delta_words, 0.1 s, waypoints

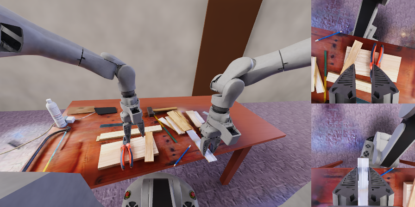R 250 484 359, 2 100 -3, -97 1 -25, 39. L -108 459 431, 5 100 -7, -89 1 -46, 65. Base. Camera 562, 0 51 86, 100 1 0

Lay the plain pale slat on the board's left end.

R left 44 up 1 ccw 2 close 13 L right 31 down 1 away 15 tipnear 1 ccw 2 open 2 B499501500
